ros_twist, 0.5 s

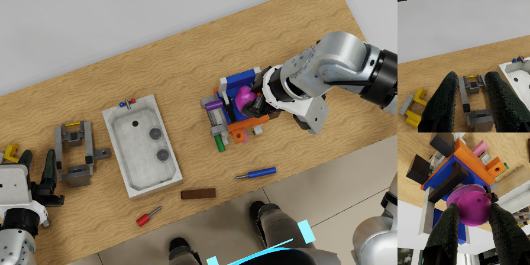R 288 -100 191, 21 30 -93, -65 75 9, 27. L 333 247 188, 84 -33 -43, -36 -93 1, 26. Camera 85 78 951, 24 -10 -97, -38 -92 0

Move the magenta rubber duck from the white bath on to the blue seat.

right_twist: {linear: {x: -0.001, y: 0.002, z: -0.020}, angular: {x: 0.00, y: 0.00, z: 0.00}}
right_gripper: {position: 0.000}
left_twist: {linear: {x: 0.000, y: 0.000, z: 0.000}, angular: {x: 0.00, y: 0.00, z: 0.00}}
left_gripper: {position: 0.027}
